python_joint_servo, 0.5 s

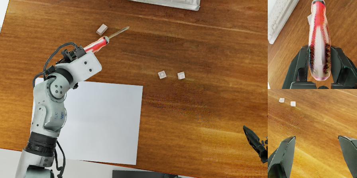R joints -3 -26 -39 -28 0 52 71, 241 -264 134, 72 38 -58, 42 -91 -7, 57. L joints -41 29 -12 13 25 26 -40, 407 154 74, 72 -27 -64, -67 -50 -55, 25. Camera 143 9 855, 23 1 -97, 4 -100 0
right.servo_j([-0.045, -0.460, -0.680, -0.491, -0.008, 0.909, 1.243])
right.gripper.move(0.057)
left.servo_j([-0.710, 0.512, -0.206, 0.227, 0.443, 0.449, -0.702])
left.gripper.move(0.025)

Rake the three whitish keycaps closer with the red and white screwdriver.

right.gripper.move(0.058)
left.servo_j([-0.849, 0.515, -0.126, 0.658, 0.407, 0.294, -0.573])
left.gripper.move(0.000)
